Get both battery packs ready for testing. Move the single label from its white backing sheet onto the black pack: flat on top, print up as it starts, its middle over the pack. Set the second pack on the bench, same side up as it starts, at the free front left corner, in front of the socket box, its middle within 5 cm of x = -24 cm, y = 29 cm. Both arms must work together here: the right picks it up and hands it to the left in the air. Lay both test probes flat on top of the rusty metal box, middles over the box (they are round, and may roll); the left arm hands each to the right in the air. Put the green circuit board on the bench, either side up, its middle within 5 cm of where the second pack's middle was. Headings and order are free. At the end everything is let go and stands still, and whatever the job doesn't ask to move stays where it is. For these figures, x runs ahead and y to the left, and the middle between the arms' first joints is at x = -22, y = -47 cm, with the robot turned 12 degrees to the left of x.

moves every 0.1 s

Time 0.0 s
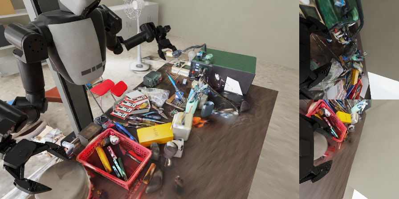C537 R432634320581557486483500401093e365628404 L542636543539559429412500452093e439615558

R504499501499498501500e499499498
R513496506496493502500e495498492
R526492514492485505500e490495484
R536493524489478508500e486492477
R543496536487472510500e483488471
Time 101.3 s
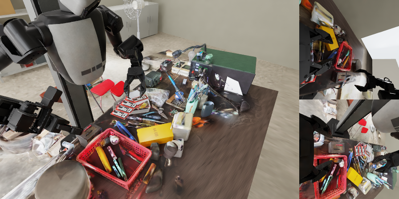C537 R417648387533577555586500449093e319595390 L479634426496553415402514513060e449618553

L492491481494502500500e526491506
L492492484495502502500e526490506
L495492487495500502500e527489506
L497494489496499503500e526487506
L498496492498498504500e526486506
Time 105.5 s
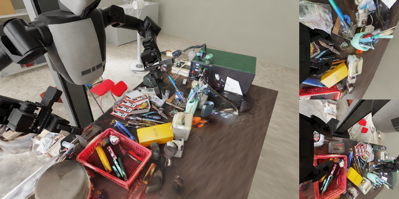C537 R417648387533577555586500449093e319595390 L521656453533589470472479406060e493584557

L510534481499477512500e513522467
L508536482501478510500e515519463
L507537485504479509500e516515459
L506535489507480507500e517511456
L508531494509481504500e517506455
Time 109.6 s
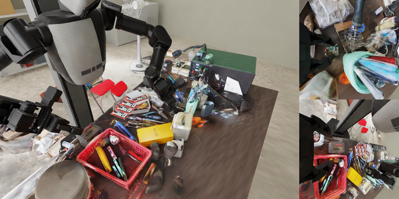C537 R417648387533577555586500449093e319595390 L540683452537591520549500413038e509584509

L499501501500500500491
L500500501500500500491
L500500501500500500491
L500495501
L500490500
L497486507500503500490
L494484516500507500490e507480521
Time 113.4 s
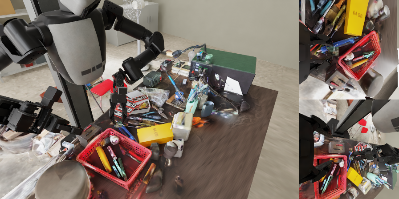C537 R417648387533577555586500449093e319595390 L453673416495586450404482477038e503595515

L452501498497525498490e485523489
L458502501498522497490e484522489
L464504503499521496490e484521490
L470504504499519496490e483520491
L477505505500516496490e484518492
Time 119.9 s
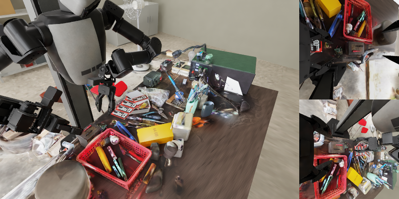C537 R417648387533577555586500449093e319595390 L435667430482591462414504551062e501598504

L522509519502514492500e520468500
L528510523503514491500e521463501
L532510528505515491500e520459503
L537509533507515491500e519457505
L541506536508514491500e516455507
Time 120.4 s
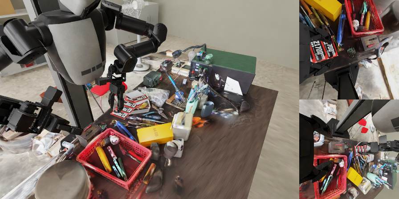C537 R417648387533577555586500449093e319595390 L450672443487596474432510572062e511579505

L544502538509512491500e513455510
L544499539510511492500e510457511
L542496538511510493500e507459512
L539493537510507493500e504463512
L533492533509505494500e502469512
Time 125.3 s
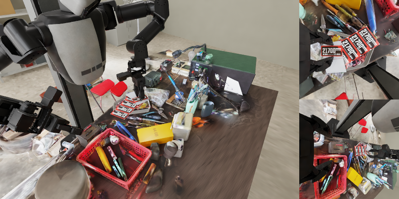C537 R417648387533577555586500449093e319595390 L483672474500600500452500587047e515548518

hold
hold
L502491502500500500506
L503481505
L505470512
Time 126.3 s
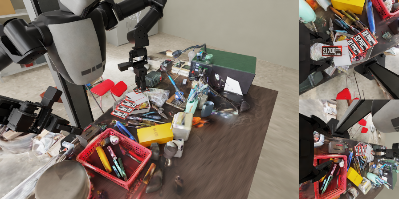C537 R417648387533577555586500449093e319595390 L485660480501600500451501587047e511537530

hold
L498500498499499501500e500503502
L496500492497498503500e499507509
L494500484494498505500e498513517
L494499478492496506500e496519526
L496497476490495508500e492524533
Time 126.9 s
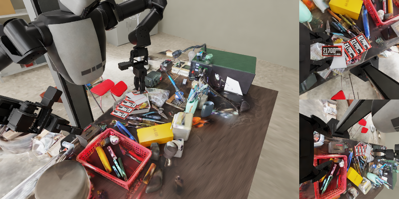C537 R417648387533577555586500449093e319595390 L482659473493599491448504586047e509542538

L500495474488494508500e486527541
L508493480488492507500e480530545
L514492487488492506500e473530549
L523493498490492503500e466529549
L530495512493491501500e459528548
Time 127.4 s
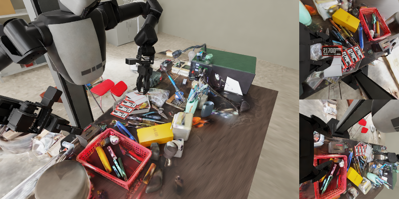C537 R417648387533577555586500449093e319595390 L489655466486594470439515578047e496556561

L534498527496490500500e451524547
L535502544500489498500e445519543
L534506560504489496500e441514539
L527508570507490496500e439509532
L521509580510490497500e440503526
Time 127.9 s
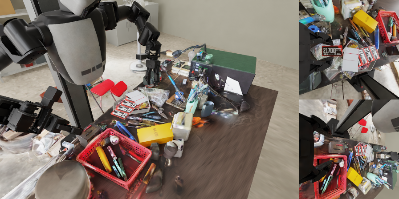C537 R417648387533577555586500449093e319595390 L504657493495596474429515569047e469564581

L514508585513490497500e442499520
L507506585514491498500e447496514
L499504578513492499500e453494509
L496502568512493499500e462493506
L494500551510495500500e472494503
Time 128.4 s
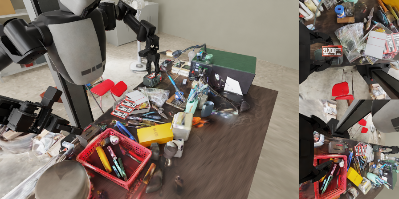C537 R417648387533577555586500449093e319595390 L505659531500600496421502561047e446562587

L496499531506497500500e484496501
L499499512e494498500
L500500504
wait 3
L501501502
L501502503
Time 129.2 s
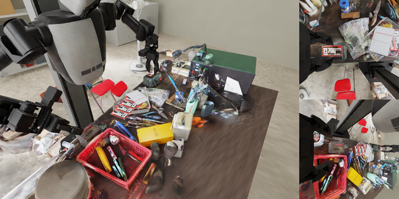C537 R417648387533577555586500449093e319595390 L505659537500600500420500560046e442561587

L500503504
L500504504
L499504503
L499504503
L499505503
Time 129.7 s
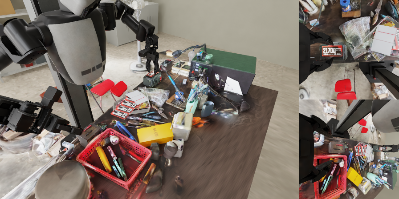C537 R417648387533577555586500449093e319595390 L505661538501600500420501560046e442561587

L499505503500499501500
L499504501
L500505500
L500505499
L500505500
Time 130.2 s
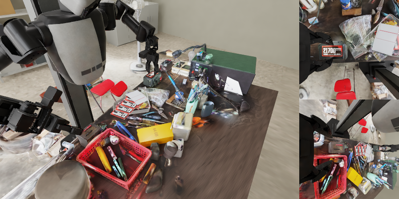C537 R417648387533577555586500449093e319595390 L504663539500600500420500559046e442561587

L501505499
L501505499
L500505499
L500505500
L500500500
hold
L500500500
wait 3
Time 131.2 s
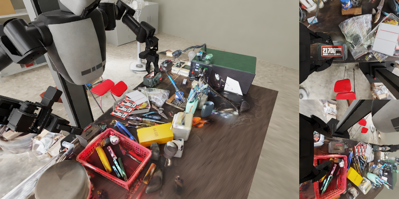C537 R417648387533577555586500449093e319595390 L505664539500600500420500559046e443562587

L500500500500500500516
L500500500500500500516
L500500500500500500513
L500500500500500500505
hold
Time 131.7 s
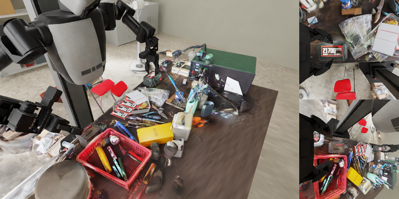C537 R417648387533577555586500449093e319595390 L505664539500600500420500559062e442562587

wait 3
L500489500500500500505
L500479500500500500505
L501465499500500499530
L501455499500500499528
L503470499500500499521
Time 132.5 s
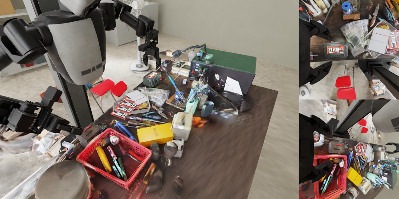C537 R417648387533577555586500449093e319595390 L504651539499600500419499559088e437560587

L505489500500500499508
hold
hold
hold
hold
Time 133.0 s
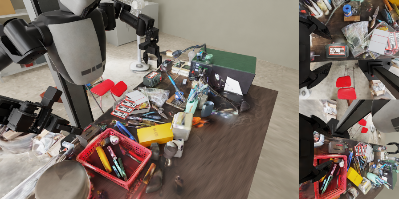C537 R417648387533577555586500449093e319595390 L505649539499600500419499559093e437560587

hold
hold
hold
hold
hold
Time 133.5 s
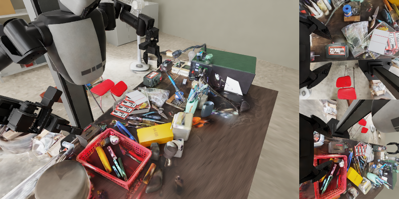C537 R417648387533577555586500449093e319595390 L505649539499600500419499559093e437560587

hold
hold
hold
hold
hold
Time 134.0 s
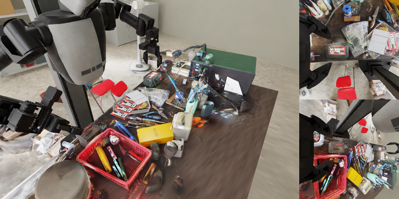C537 R417648387533577555586500449093e319595390 L505649539499600500419499559093e437560587

done
